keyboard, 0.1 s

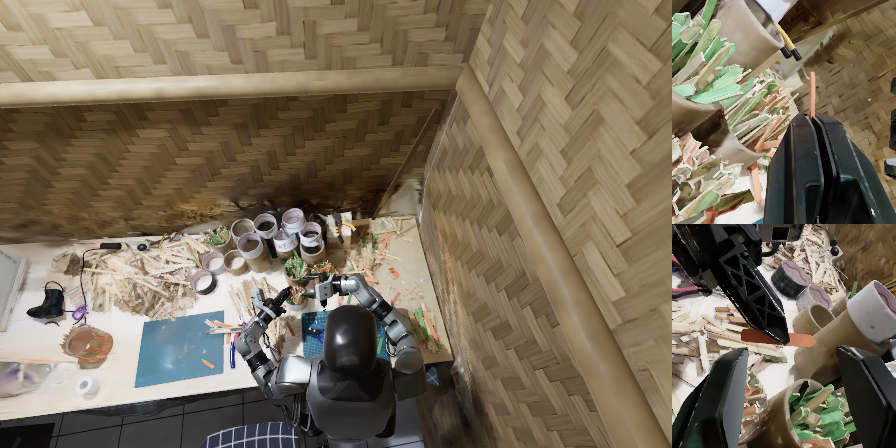R -97 1002 400, -95 31 6, -12 -56 82, 44. L -149 1037 405, 59 1 81, 51 -78 -37, 1. Camera 1208, 1 84 54, 100 -1 0

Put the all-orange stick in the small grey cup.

R> x1 L> x1
